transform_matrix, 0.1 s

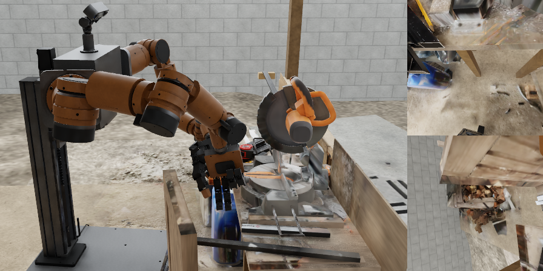R 449 -344 143, -9 -83 -55, -71 -34 62, 74, tips -95 -68 154, -118 -143 155, -95 -164 153, -37 -90 43, -19 -109 35. L 416 49 33, 8 11 -99, 80 -60 0, 25, tips -97 80 143, -83 90 122, -62 118 145, -36 90 43, -18 109 35. Camera 553 -1776 902, -9 93 -34, 99 10 0
right matrix: 0.703 -0.706 -0.086 0.449 -0.444 -0.341 -0.829 -0.344 0.556 0.621 -0.553 0.143; gripper: 0.074; thumb: -0.095 -0.068 0.154; index: -0.118 -0.143 0.155; middle: -0.095 -0.164 0.153; ring: -0.037 -0.090 0.043; little: -0.019 -0.109 0.035
left matrix: 0.598 0.797 0.083 0.416 0.790 -0.603 0.110 0.049 0.137 0.000 -0.991 0.033; gripper: 0.025; thumb: -0.097 0.080 0.143; index: -0.083 0.090 0.122; middle: -0.062 0.118 0.145; ring: -0.036 0.090 0.043; little: -0.018 0.109 0.035

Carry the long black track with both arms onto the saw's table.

right matrix: 0.741 -0.668 -0.069 0.443 -0.390 -0.344 -0.854 -0.339 0.547 0.660 -0.515 0.131; gripper: 0.073; index: -0.119 -0.144 0.155; middle: -0.096 -0.165 0.153
left matrix: 0.597 0.797 0.084 0.417 0.789 -0.603 0.113 0.042 0.141 -0.001 -0.990 0.032; thumb: -0.097 0.080 0.144; index: -0.083 0.089 0.122; ring: -0.037 0.091 0.043; little: -0.018 0.109 0.036
